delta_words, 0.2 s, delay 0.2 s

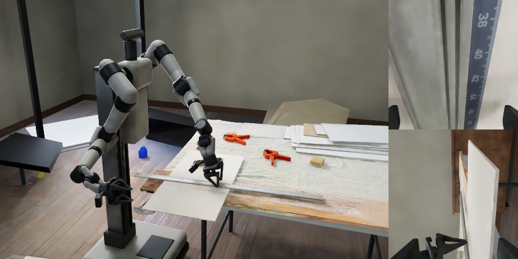R -264 790 1387, 92 0 -38, 1 100 0, 49. L 108 806 1534, 34 94 -9, 27 -1 96, 65. Camera 836, 0 34 94, 100 0 0

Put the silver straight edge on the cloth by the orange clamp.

R right 0 close 1 L left 3 down 9 near 4 tipnear 1 cw 1 tipleft 1 open 1
